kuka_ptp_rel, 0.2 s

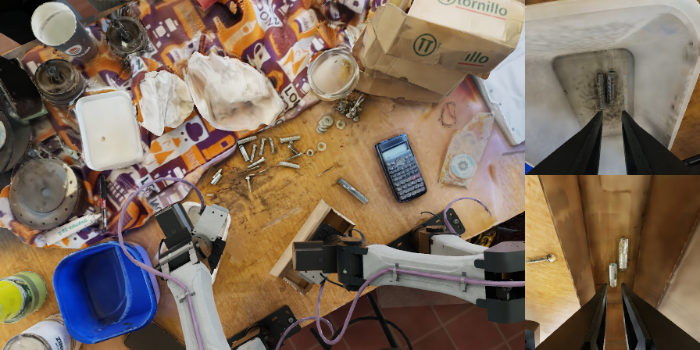R joints 61 88 43 -44 1 -53, 114 -29 38, 3 0 -100, 91 41 3, 18. L joints -1 96 52 -47 0 51, 260 225 40, -2 0 -100, -79 -61 1, 24. Camera 302 45 948, 3 -2 -100, -51 -86 0

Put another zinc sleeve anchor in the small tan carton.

R: PTP_REL {A1 -1.39, A2 -4.47, A3 2.38, A4 -7.10, A5 0.56, A6 2.72}
R: GRIP(16.8)
L: PTP_REL {A1 -2.12, A2 1.07, A3 6.34, A4 -5.70, A5 -0.97, A6 -0.42}
L: GRIP(24.8)
